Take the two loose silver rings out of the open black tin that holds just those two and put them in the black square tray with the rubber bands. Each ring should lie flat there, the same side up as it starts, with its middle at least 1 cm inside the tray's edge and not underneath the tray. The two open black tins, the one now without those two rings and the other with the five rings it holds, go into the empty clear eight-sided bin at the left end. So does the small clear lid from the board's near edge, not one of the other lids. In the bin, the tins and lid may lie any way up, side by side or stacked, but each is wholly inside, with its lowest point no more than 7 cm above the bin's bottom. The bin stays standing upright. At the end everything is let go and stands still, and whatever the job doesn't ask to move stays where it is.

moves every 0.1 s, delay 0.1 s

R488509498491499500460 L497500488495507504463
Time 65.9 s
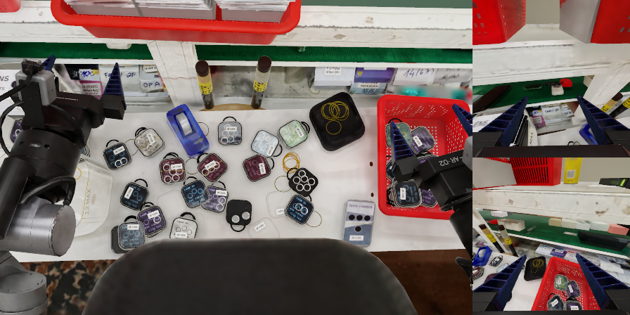C579 R574669302474530592596500527104e604617179 L438668325513528595599500486103e423659195

R477518495483498500460 L495499477490513507463
R461523493475496500460 L489496466487519512476
R454530491469496499460 L488496458484524515493
R449527489468500501464 L484497455482525517500
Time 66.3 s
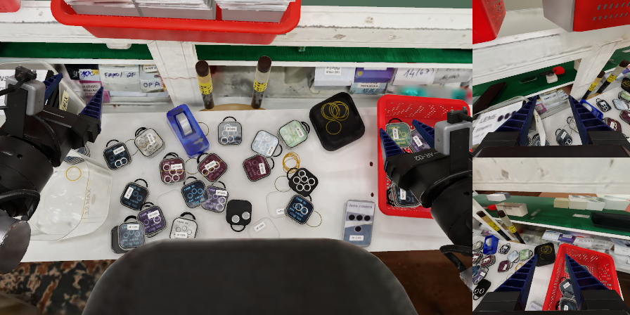C579 R564680299473557578596509527050e609618190 L437668314530546584593506463068e402649195

R449527486469505502480 L484497455482525516500
R450522484472512503493 L481498459482525516500
R453520482475518504500 L477500462482524516500
R458516480479522504500 L473501466482524515500
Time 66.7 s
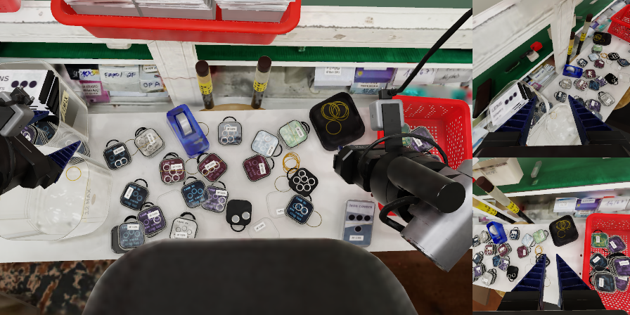C579 R545691292479585548598521505022e606633216 L431668295543573552569510429067e378622199

R464514480481526503500 L471503468482524515500
R467512479484528503500 L474502478486519512500
R470510479486529502500e463520525 L480503484490514509500
R472509477486530501500e469512525 L490502492495507505500
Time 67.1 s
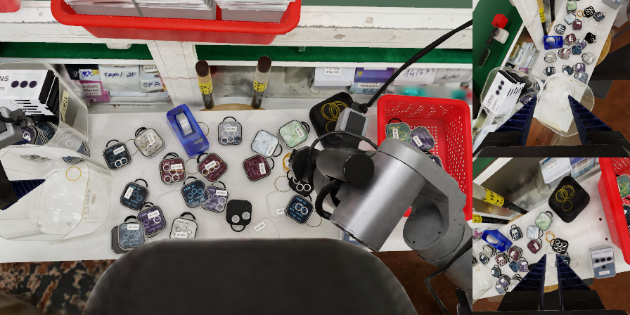C579 R529698282491596528586521454022e588649233 L420669282538591517540501408067e371605209

R475508478487529501500 L497500499e499492504
R474508478488530501500
R476508478488530500500e490486538
R473515478488528499500e480497524
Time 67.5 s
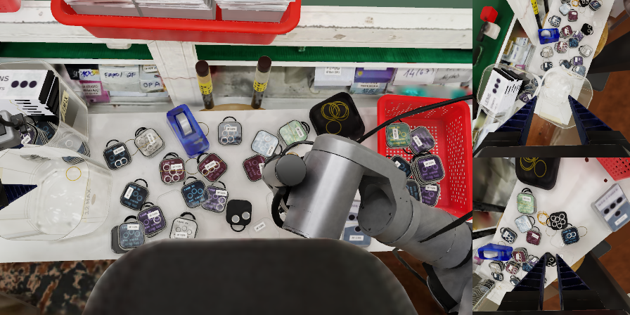C579 R519701273497599513559512420022e579650243 L419669281537591516538500408067e371602211

R468522477488527499500
R468525481492517500500
R474526487497507500500
R487516493e495498507
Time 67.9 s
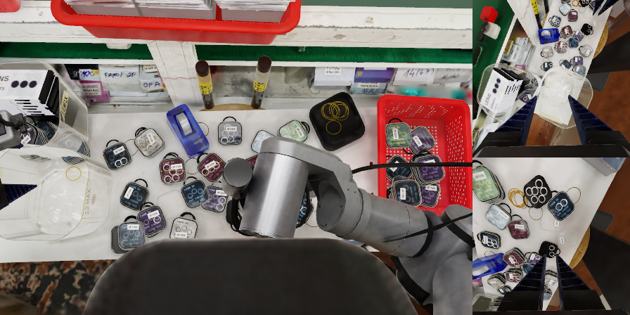C579 R506709266500600501531501405022e570652247 L419669281537591516538501408067e371602211

R497506496e502494510
R503501503
hold
hold
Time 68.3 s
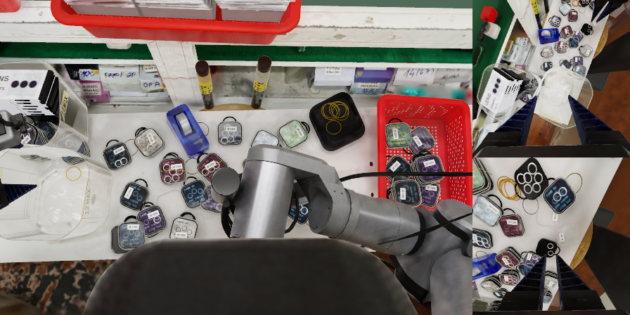C579 R504712264500600500530500405022e569651248 L419669281537591516538501408067e371602211

hold
R501506501
R502511502
R503514501e506493508
R502515499e506492510
R502512500
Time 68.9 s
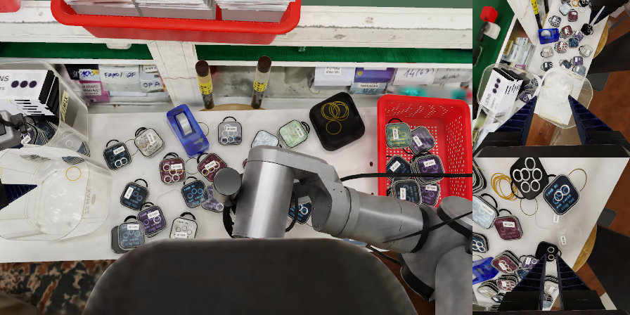C579 R504716265499600500530500405022e570650249 L419669281537591516538500408067e371602211

R501509500
R501506501
R501505499e502494508
R500503499e502494508
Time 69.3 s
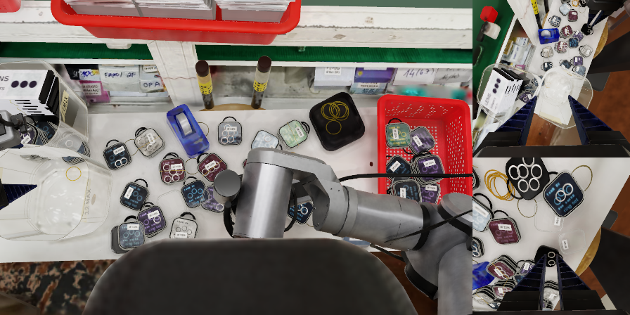C579 R504719265499600500529501404022e571649251 L419669281537591516538500408067e371602211

R501502500
R501501499
R501501499
R501502499
R501502499
R501501499
hold
R501502499
R501502499
R501501499
hold
R501501499
R501502499499500500484
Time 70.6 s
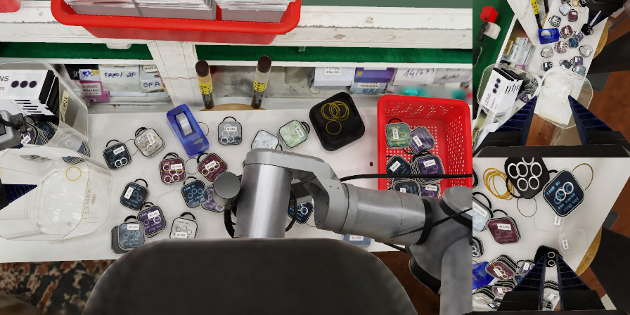C579 R504719265499600500530501405022e571648252 L419669281537591516538500408067e371602211

R501502499499500500484
R502502500500500499492
R502502501500500499493
R502502500500500499493
R502483501
R503464501
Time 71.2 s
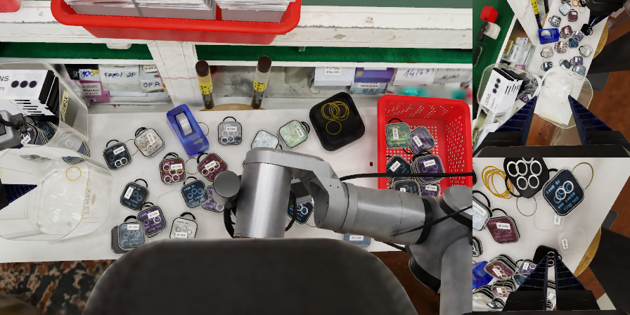C579 R504718264500600499530499405014e572647253 L419669281537591516538500408067e371602211

R511457524504506501490
R523461543506511500490e522470522
R533473557507515499490e528466520
R535483563508516500490
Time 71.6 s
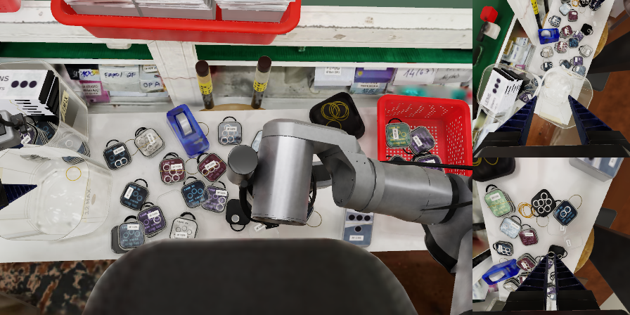C579 R512704276501600504519503402014e577640258 L419669281537591516538500408067e371602211

R531491551506514499490
R524492539505511499490
R511496520502506500490e508488505
R504498507e505491504
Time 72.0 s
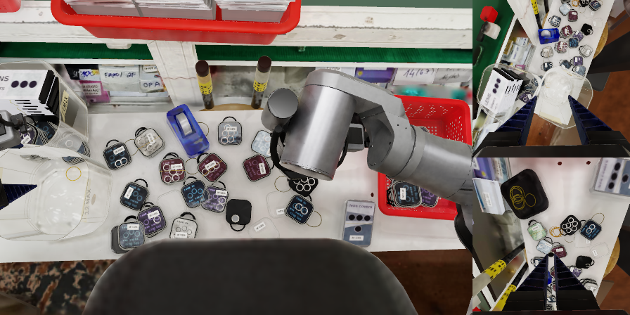C579 R523699295503599512501512401014e584633261 L419669281537591516538500408067e371602211

hold
hold
hold
R517504506501501499490
R533508513501502497490
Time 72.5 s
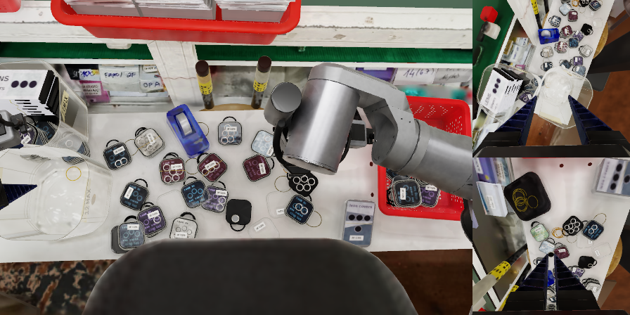C579 R525700296503599512501512401014e586630261 L419669281537591516538500408067e371602211

R552512520501503495490
R560513524501504494490
R559519523501505494490
R551525521501504495490
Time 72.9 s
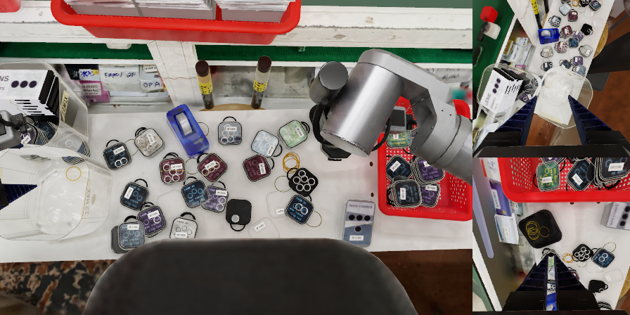C579 R545704304511599513498514401014e593627257 L419669281537591516538500408067e371602211

R532531514500502497490
R515535507
R502529501
R501520499
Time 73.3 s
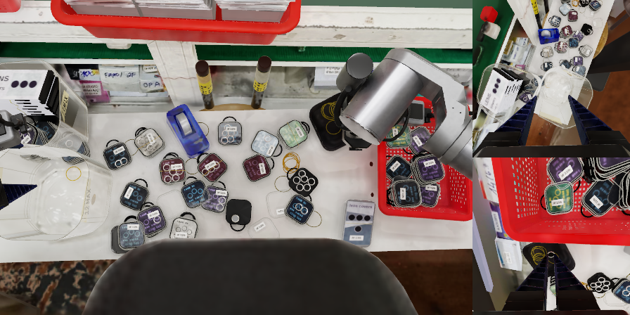C579 R556716310514598514496514401014e594629255 L419669281537591516538500408067e371602211

R499510499
R499504498
hold
hold
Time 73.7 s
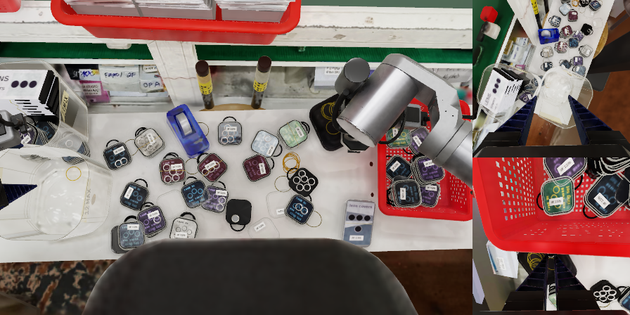C579 R556720310515598513496514401014e593630255 L419669281537591516538500408067e371602211

R499501500500500500514
R499501500500500500509
R499501499500500500506
hold
hold
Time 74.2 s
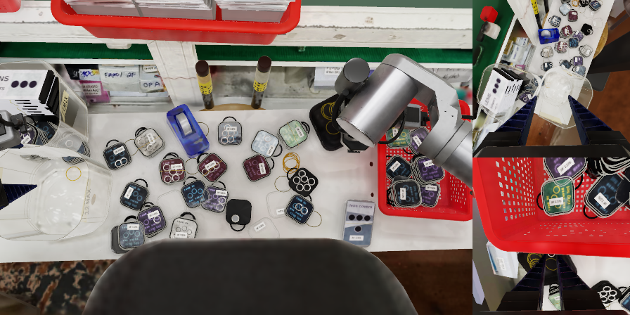C579 R557720310515598513496514401023e593630255 L419669281537591516538500408067e371602211

hold
R498483497
R497466494
R485456485500498502500
R471456472498496503500
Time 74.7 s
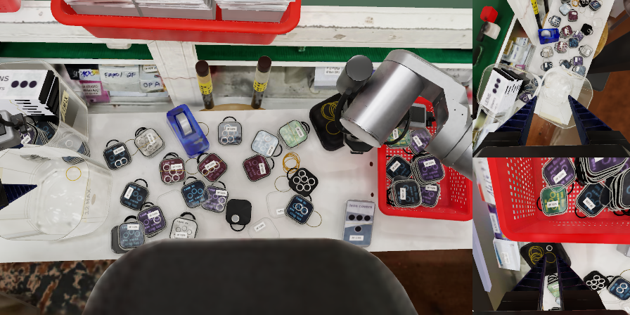C579 R555712307515598512496513401023e595628255 L419669281537591516538500408067e371602211

R456474462496494504500
R449491458496493504500
R445500452495492505500
R447500453495492505500
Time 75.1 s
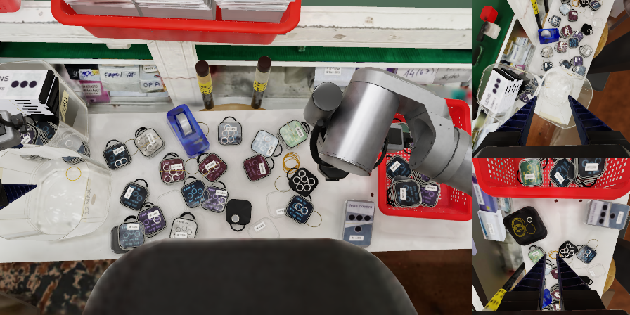C579 R537703291508599508502507400023e593629256 L419669281537591516538500408067e371602211

R447501454495493505500
R447502455496493505500
R448510461497494503500e466514512
R450517466498496502500e462513512
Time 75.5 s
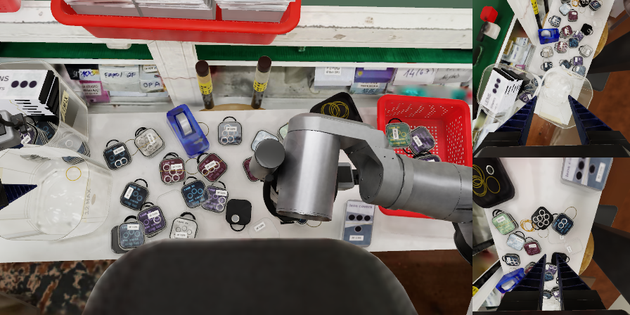C579 R515704272501600502511501401023e582637258 L419669281537591516538500408067e371602211

R461520477
R470519483
R485511493
R496504498e496498504
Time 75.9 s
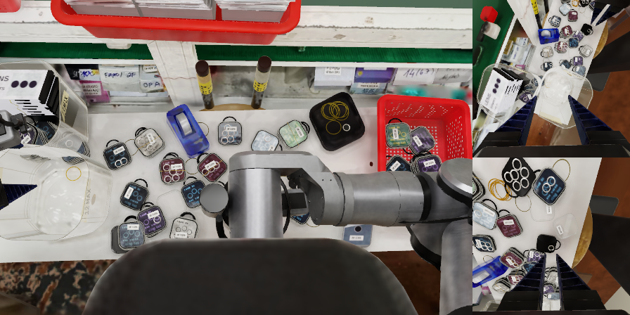C579 R500711263500600501514501401023e569642260 L419669281537591516538500408067e371602211

R501501501e500496504
R502500502
hold
hold
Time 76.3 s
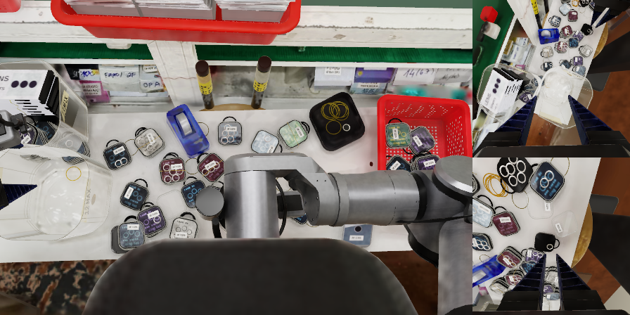C579 R499712263500600500513500401023e568642261 L419669281537591516538500408067e371602211

R501506502
R501511503
R502514502
R501515500
R501513499e499498502
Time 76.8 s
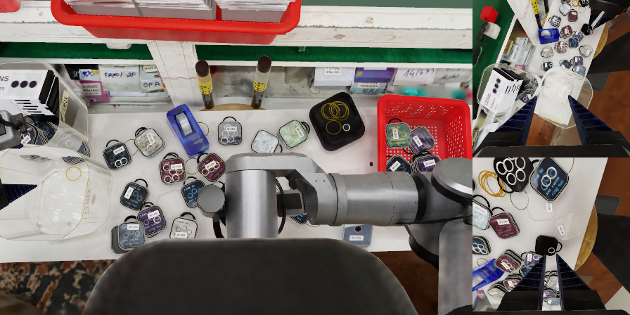C579 R499716264500600501513501401023e568642261 L419669281537591516538500408067e371602211

R500509499e499497503
R501506501
R501505501
R500503501
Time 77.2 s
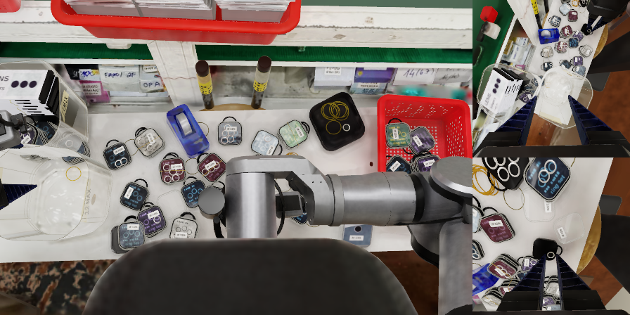C579 R499719263500600501513501401023e568642261 L419669281537591516538500408067e371602211

hold
hold
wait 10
R501501500499500500483
R501501500499500500483
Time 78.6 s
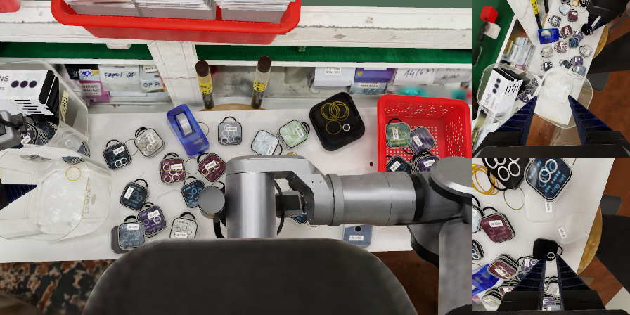C579 R499719263499600500514500401016e568642261 L419669281537591516538500408067e371602211

R501502501500500499491
R502502501500500499493
R502502501500500499493
R502502501500500499493
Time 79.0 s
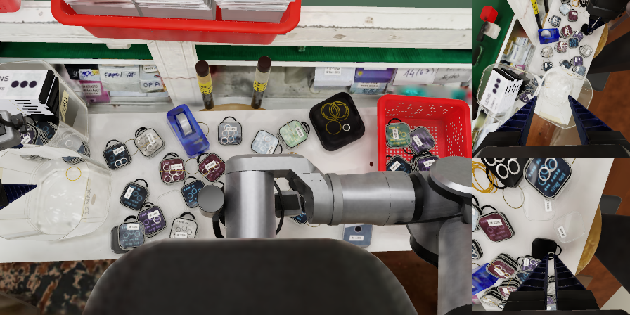C579 R499719263499600500514500401013e568642261 L419669281537591516538500408067e371602211

R502483501
R503464502
R512457524504498501490
R525461544506497500490
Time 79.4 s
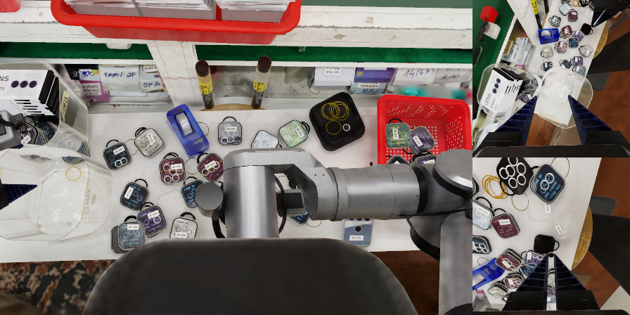C579 R501711265501600500514500401013e570639263 L419669281537591516538500408067e371602211

R535473558507497499490
R536483563507496500490e530468507
R533491553506498499490e523475503
R525493542505499499490
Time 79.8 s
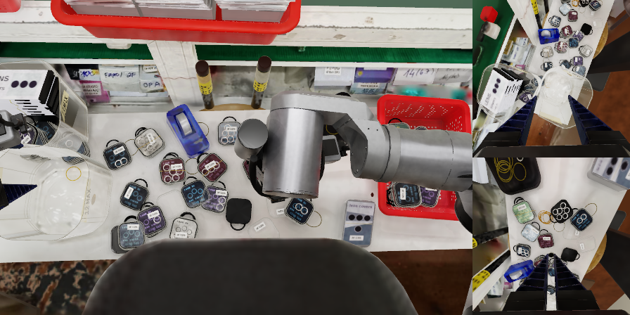C579 R514701287501600509520508402013e580627267 L419669281537591516538500408067e371602211

R512496519
R505498507
hold
hold
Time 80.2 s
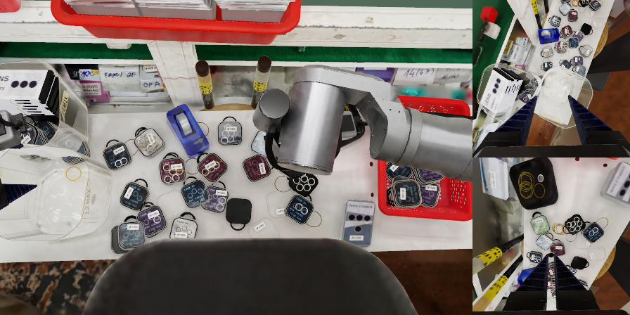C579 R519700294502599512521511403013e584623267 L419669281537591516538500408067e371602211

hold
R515503507
R530507515501500499490
R550512523502501498490
R559514527502501498490
R559521526501502498490
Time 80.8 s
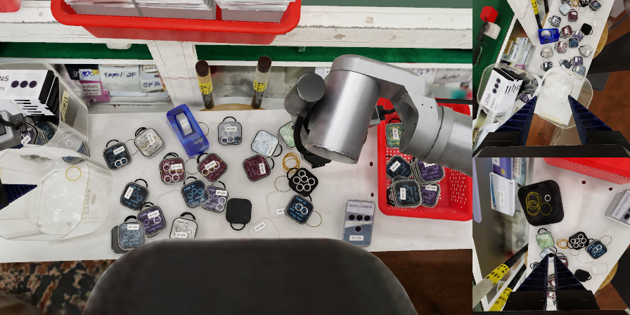C579 R533703301502599514523513404013e591621263 L419669281537591516538500408067e371602211

R549526523
R531531514e502514490
R516534509e493520494
R501528502
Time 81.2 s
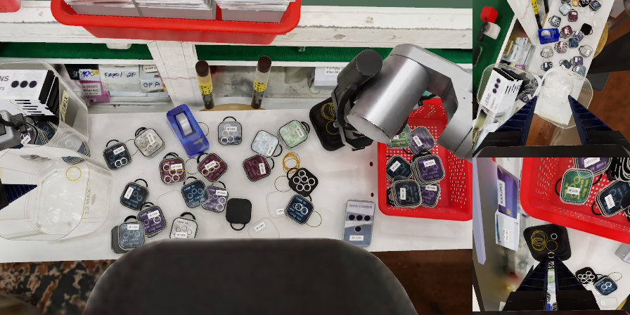C579 R550713309504599515522514403013e596622258 L419669281537591516538500408067e371602211

R502519500
R501510499
R501504499
hold
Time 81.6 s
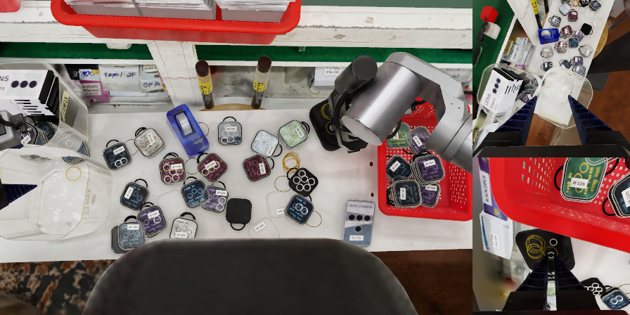C579 R550720310503599514522513403013e594626257 L419669281537591516538500408067e371602212

hold
R500501500500500499514 L515502496500508502500
R500501500500500499511 L531504492500517504500
R500500499500500500508 L548506488501527506500
L557507486502532508500
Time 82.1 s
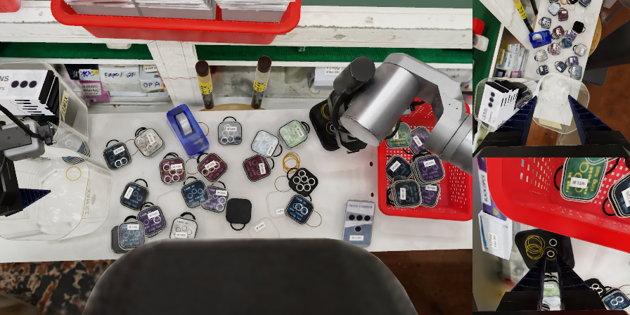C579 R550720310504599514522513403023e594626257 L428670279536593510522502403067e371601219

R500484498 L563508485502534509500
R500470495 L569509485502536508500e535556576
R507453493502500499500 L570514488502533507500
R514444489504500498500 L567520489502528506500
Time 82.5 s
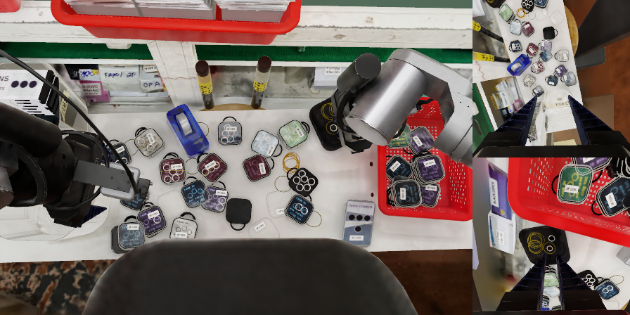C579 R551712308504599514521513403023e598621256 L453675273525597497475504403067e382613244

R531448488507500497500 L566527490501523505500
R543458486509500496500 L563532492500518505500e565519545
R551464483509501495500e532460458 L560535492500515505500e564511536
R549465483509500495500e526454456 L559536494501515505500
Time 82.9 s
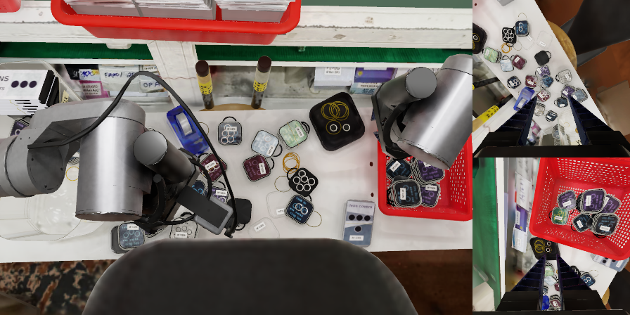C579 R565692303510597524521522405023e610606246 L480687269517598492446502416067e407627265

R538472487507500496500 L551541494500512504500
R529479490505501497500 L544546496500510503500
R514490494 L522544498500505502500
R504498497 L507540499e509511494
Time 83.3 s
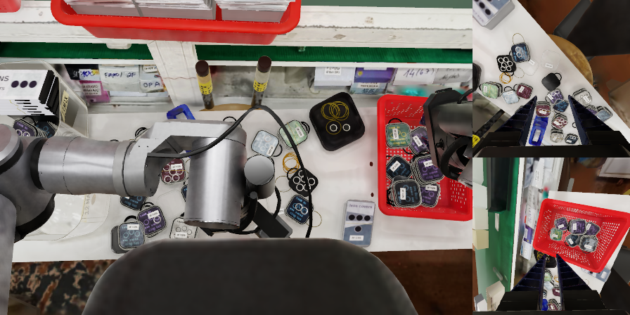C579 R580682298515593533521530407023e616590233 L500704267511599491433500426067e429633270

R498500499 L498524499e501505497
L500507498
hold
hold
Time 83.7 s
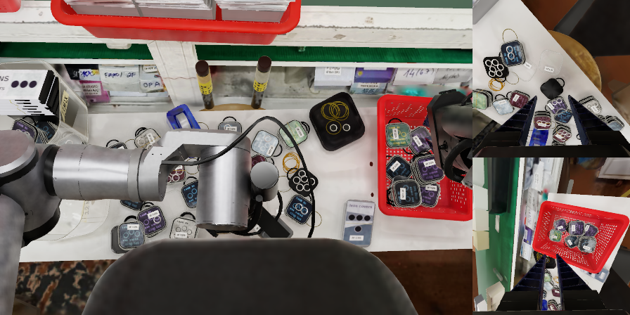C579 R581682298515593533521530407023e616589233 L501712267510599490433500426067e431636269

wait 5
L500508501
L499517503
L498519501
L499517499
L500513498
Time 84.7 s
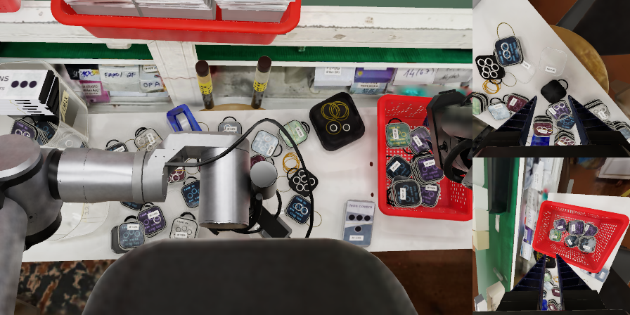C579 R581682298515593533521530407023e616589233 L501718268511599491433500426067e431637268

L499511499
L499506499
L499503499
hold
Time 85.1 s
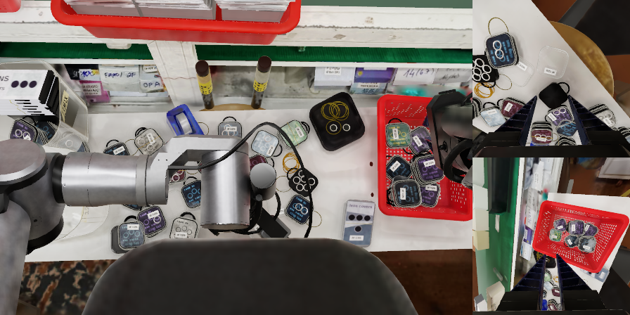C579 R581682298515593533521530407023e616589233 L501721268510599491433500426067e432639267

hold
L500500499500501500463
L500500499500501500463
L500500499500500500476
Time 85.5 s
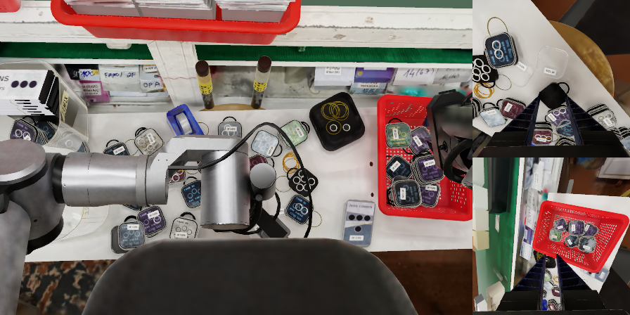C579 R581682298515593533521530407023e616589233 L501721268510599491433500426052e432639267

L500500499500500500481
L500500499500500500481
L500500499500500500481
L500488499
L500476499
L493464503
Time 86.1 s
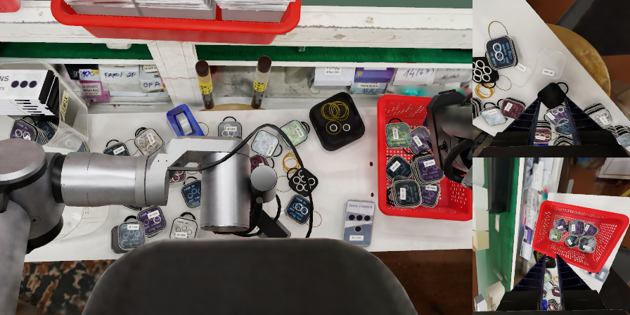C579 R581682298515593533521530407023e616589233 L501718267510599490433500426049e431638267

L485458503
L482465504
L484476503
L490489501
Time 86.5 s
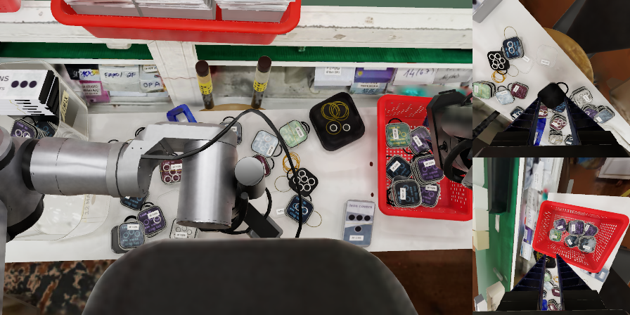C579 R581682298515593533521530407023e616589233 L495705268510599490433500426049e426632270

L497496501
hold
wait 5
L489489502500492498490
L478480504500484497490
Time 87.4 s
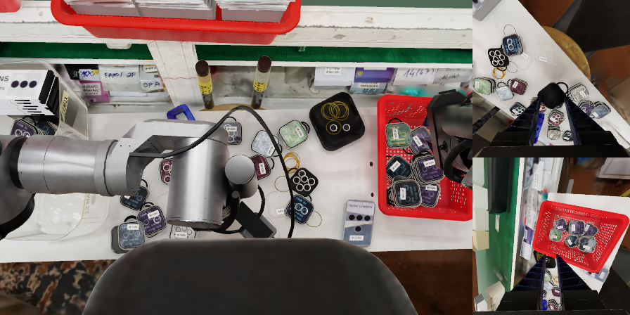C579 R581682298515593533521530407023e616589233 L492702268511599491434500424049e421630270

L466470506500475495490
L460463505499470494490
L456460506500468493490
L456460507501468493490
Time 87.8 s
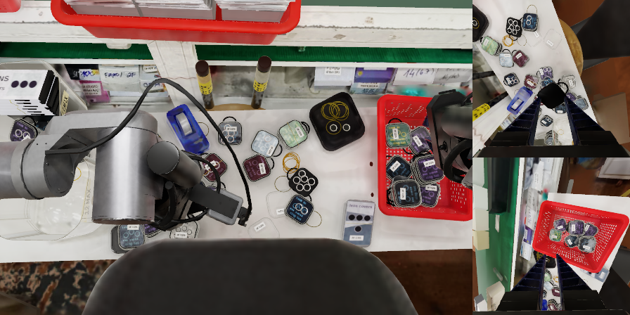C579 R581682298515593533521530407023e616589233 L477689271520598496468503405049e402624263

L451465507500468493490e443461457
L447469508500468493490
L439478508500468494490
L435486507500469495490
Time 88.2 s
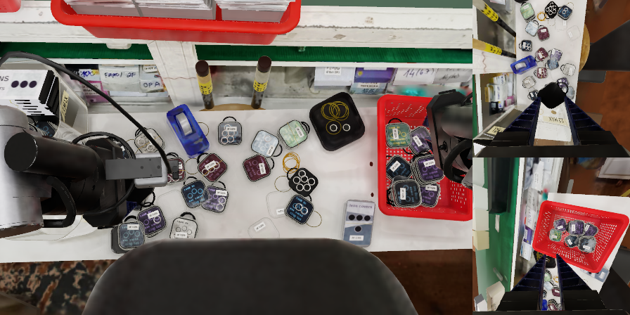C579 R581682298515593533521530407023e616589233 L456675274529595508516503401049e380605244

L432495505500472496490
L431501505500475497490
L439504504499479498490
L447504504499482499490e523452494
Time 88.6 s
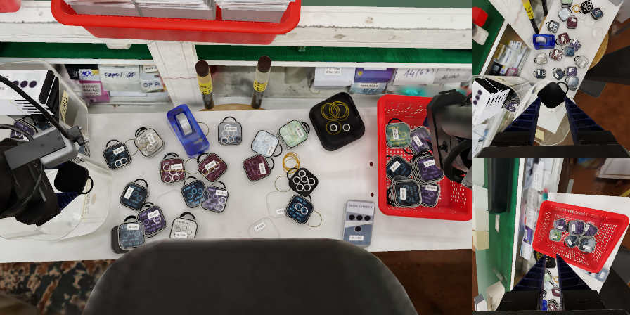C579 R581682298515593533521530407023e616589233 L432672277532593519551501414049e376569224

L471503502499490500490
L491502501500497500490
hold
hold
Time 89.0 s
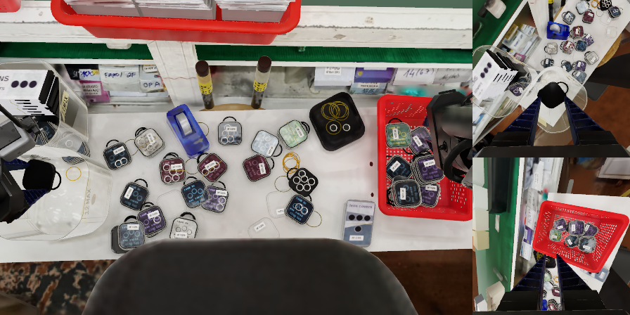C579 R581682298515593533521530407023e616589233 L422673277530593522560500420049e381558223

hold
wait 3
L500514500
L500528499
L501542498
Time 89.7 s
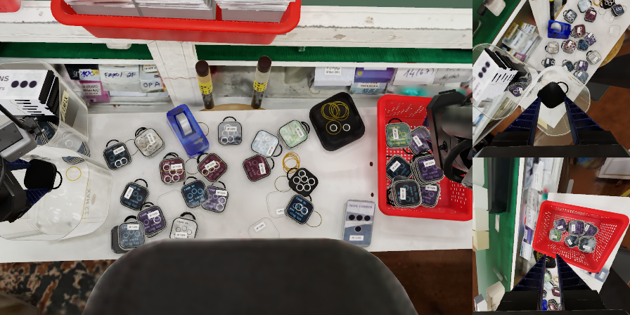C579 R581682298515593533521530407023e616589233 L421677278530593523561500420049e379564223

L500550499
L501554499
L500554499
L500550498
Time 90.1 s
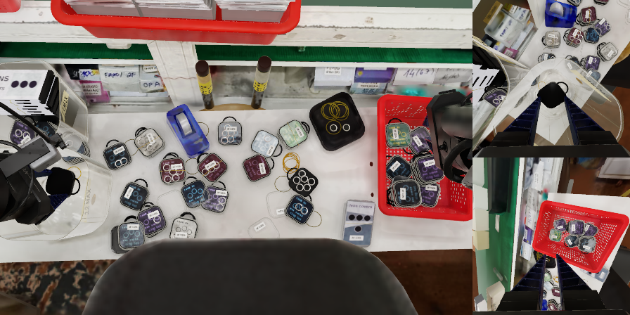C579 R581682298515593533521530407023e616589233 L422697278530593523560500420049e371589222

L499544499
L499532500
L498524499
L498511501
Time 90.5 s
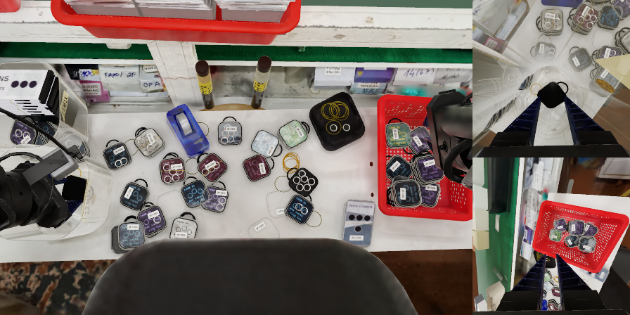C579 R581682298515593533521530407023e616589233 L422713277530593523561500420049e372607220

L499503500
hold
hold
hold
L499500500500499501514
